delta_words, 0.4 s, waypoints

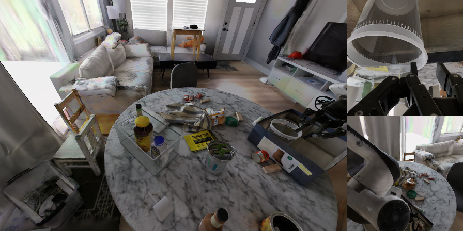R 526 358 367, -64 75 -12, 24 5 -97, 33. Camera 515, 3 62 78, 100 -5 0

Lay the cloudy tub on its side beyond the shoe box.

R left 11 down 31 tipaway 1 tipright 1 close 1
